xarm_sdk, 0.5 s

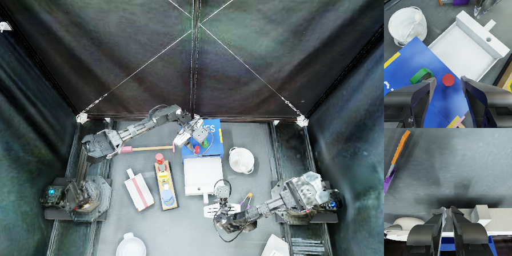R -8 -121 53, 57 5 -82, -7 100 1, 4. L 209 -19 174, -34 -41 -85, -76 65 -1, 37. Camera -223 13 1228, 44 -1 -90, 1 -100 2
right.set_servo_cartesian([-8.2, -120.8, 52.5, 179.2, 35.1, -176.3])
right.set_gripper_position(61)
left.set_servo_cartesian([208.8, -18.6, 173.5, -179.4, -31.9, -130.9])
left.set_gripper_position(516)

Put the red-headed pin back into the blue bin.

right.set_gripper_position(51)
left.set_servo_cartesian([206.9, -16.7, 150.2, -181.0, -31.5, -130.1])
left.set_gripper_position(511)
